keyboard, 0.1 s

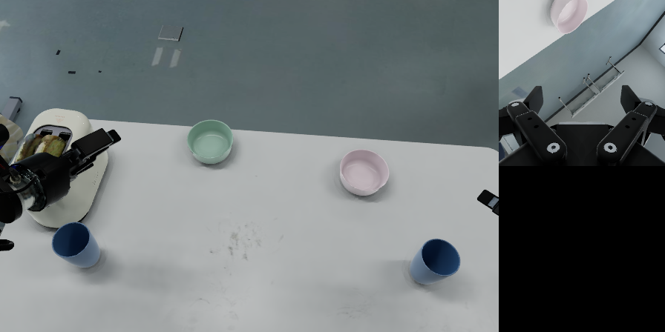R 417 650 311, -37 46 81, -76 -65 3, 87. L -250 605 392, 38 53 76, 71 -69 14, 87. Camera 911, 0 86 51, 100 0 0

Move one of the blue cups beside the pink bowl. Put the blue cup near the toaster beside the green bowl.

R> a2 f3 s3 k1 q1 l1 L> a2 f5 s4 k1 j1
